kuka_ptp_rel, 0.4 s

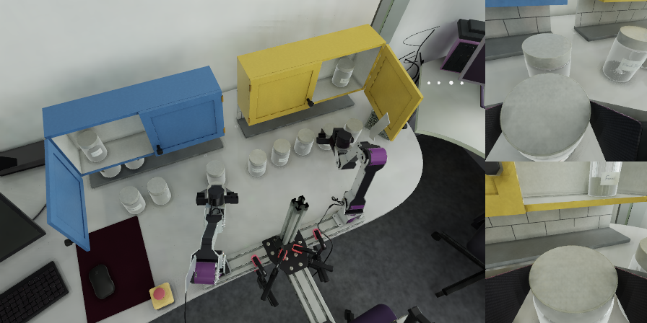R joints -17 100 23 57 3 1, 385 -426 102, 88 -34 -33, -36 -93 0, 77. L joints -25 67 18 14 -4 -1, 292 177 98, 76 -28 -58, -35 -94 -1, 75. Camera -294 315 1273, 49 -21 -85, -38 -92 1

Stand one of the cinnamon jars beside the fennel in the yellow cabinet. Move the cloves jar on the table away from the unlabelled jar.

R: PTP_REL {A1 0.00, A2 -0.11, A3 0.06, A4 -0.27, A5 -0.09, A6 0.09}
R: GRIP(36.8)
L: PTP_REL {A1 0.04, A2 0.07, A3 -0.22, A4 0.46, A5 -0.08, A6 0.03}
L: GRIP(35.1)
